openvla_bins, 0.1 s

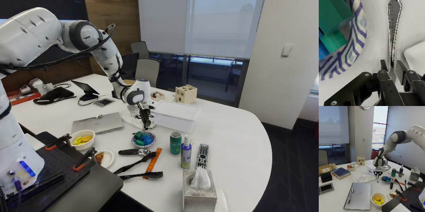R -92 148 1066, 1 87 49, -44 -44 79, 22. Camera 649, -2 -89 -46

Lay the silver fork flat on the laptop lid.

128 130 129 128 128 128 63
